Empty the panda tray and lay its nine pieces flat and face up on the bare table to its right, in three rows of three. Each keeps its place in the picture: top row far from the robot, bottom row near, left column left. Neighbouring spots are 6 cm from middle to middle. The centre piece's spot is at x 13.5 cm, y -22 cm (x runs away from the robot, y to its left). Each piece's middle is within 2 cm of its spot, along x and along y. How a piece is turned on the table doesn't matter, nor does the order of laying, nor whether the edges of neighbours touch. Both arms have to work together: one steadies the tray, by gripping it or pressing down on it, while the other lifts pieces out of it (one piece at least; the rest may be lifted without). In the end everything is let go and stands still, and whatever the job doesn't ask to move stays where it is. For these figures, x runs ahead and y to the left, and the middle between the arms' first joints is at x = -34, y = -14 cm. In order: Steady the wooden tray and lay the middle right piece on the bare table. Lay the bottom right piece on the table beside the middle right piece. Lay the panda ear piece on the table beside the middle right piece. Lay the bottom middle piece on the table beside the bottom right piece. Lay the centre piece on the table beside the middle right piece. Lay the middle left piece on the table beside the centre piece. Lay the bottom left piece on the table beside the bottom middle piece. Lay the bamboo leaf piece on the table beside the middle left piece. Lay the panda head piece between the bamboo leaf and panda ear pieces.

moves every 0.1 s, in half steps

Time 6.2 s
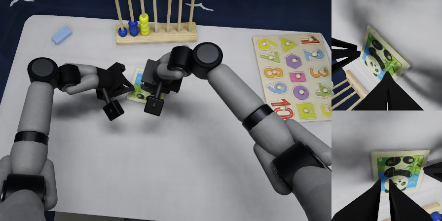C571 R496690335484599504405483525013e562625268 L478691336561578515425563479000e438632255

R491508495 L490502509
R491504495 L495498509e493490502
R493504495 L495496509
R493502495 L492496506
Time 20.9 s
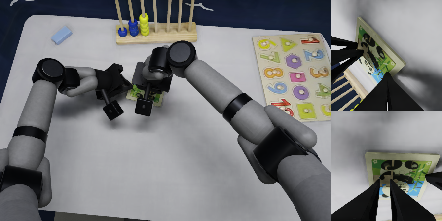C571 R493694337501600507403499524017e552617272 L476695339562576520427565480000e437627258

L492530480494502506500
L494528481494502506500
L494528481494502506500
L492530480494500506500
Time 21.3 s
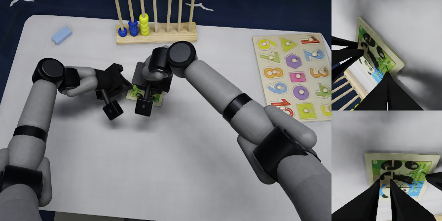C571 R493694337501600506403499524017e552617272 L476695339562576520427565480000e438627258

L492530480494500506500
L495528479494502506500
L495528479494502504500
L495528479494500504500
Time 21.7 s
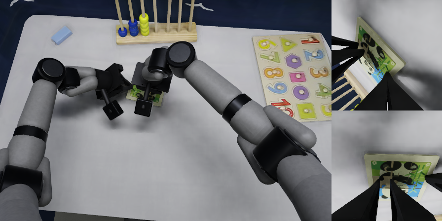C571 R493694336500600506403499524017e552617272 L476695339562576520427565480000e438627258

L495530479494500504500
L495530479494502504500
L495528479492502504500
L495530479492500506500
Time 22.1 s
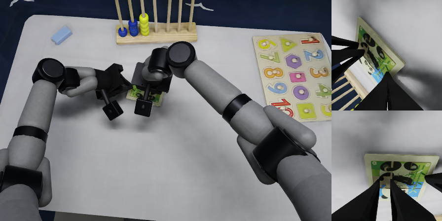C571 R493694336500600506403499524017e552617272 L476695339562576520427565480000e438627258

L492530480494500506500
L494528481494500506500
L495530479494502504500
L495528479494502504500
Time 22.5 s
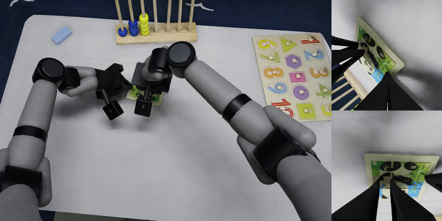C571 R493694336500600506403499524017e552617272 L476695339562576520427565481000e438627258

R507502498500504500500 L495528479494500504500
R514504496500506500500 L495530479494500504500
R512508496 L495530477492502504500
R516514497 L495530479492502504500
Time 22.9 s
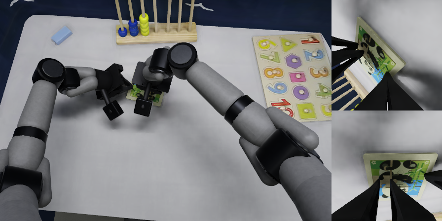C571 R493694336499600507404497526017e554618272 L476695339562576520427565481000e437627258

R509512499 L492530480494500506500
R506510500 L492530480494500506500
R506510500 L495530479494500504500
R500506500 L495530479492500504500
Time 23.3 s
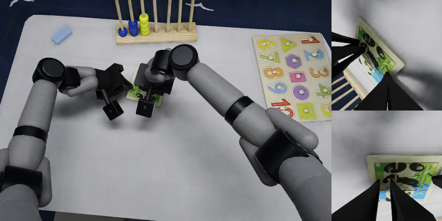C571 R495696336501600506404499527017e553618272 L476695339562576520426565481000e438627258

L495528477492500504500
L495530479492500504500
L495530479494500504500
L495530479494502504500
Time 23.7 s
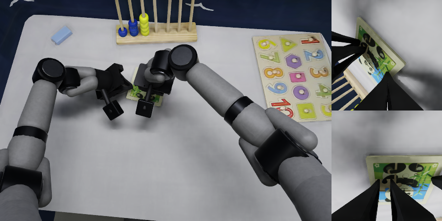C571 R495696336501600506404499527017e553618272 L476695339562576520427565480000e437627258

L495528479494502504500
L495530479492500504500
L494530481492500504500
L494530481494500504500
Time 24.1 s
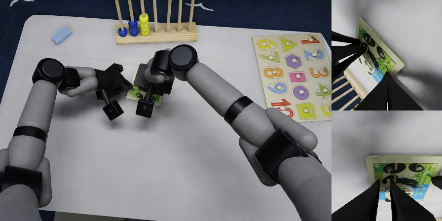C571 R495696336501600506404499527017e553618272 L476695339562576520427565480000e438627258

L492530480494500506500
L495530479494502506500
L495528479492502506500
L494528481494500504500
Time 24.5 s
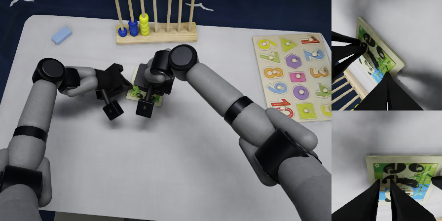C571 R495696336501600506404499527017e553618272 L476695339562576520427565480000e438627258

L492528480494500506500
L495528479494502504500
L495530479492502504500
R500500500500500500489 L494528481494500504500
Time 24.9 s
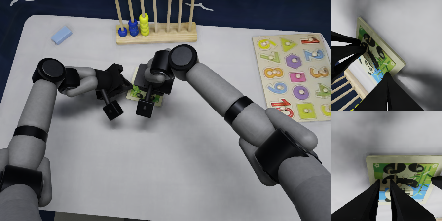C571 R495696336500600506404499527014e553618272 L476695339562576520427565480000e438627258

R500498500500500500489 L492530480494500506500
R503498499501500498495 L495530479494500504500
L495530479492500504500
R501494503 L495528479492500504500
R502490505 L495528479492500504500
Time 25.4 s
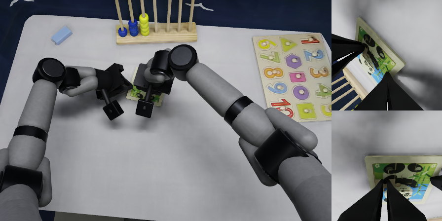C571 R494696336500600506404498527006e553618272 L476695339562576520426565481000e438627258

R502482505500500500506 L495530479494500504500
R503476503 L495528479494500504500
R527474495500498500500 L493530478492500504500
R548476489500494500500 L495530479492502504500
